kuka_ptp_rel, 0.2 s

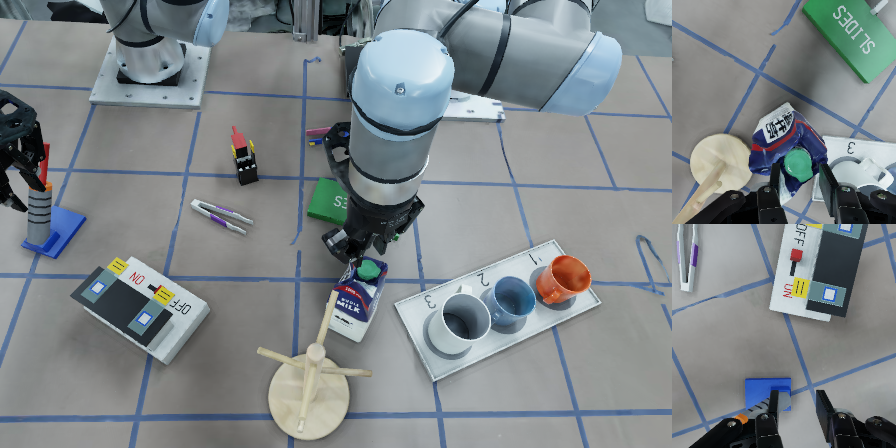R joints 73 -88 105 -112 -90 -87, 523 -390 228, 5 -2 -100, 94 -32 5, 35. L joints -104 -115 -75 -80 93 136, 611 92 237, 0 5 -100, -50 87 4, 35. Camera 881 -1 772, -51 8 -86, 2 100 8

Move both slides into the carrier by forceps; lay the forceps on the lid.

R: GRIP(34.4)
L: PTP_REL {A1 -1.00, A2 0.25, A3 -0.18, A4 -0.48, A5 2.14, A6 9.63}
L: GRIP(35.3)
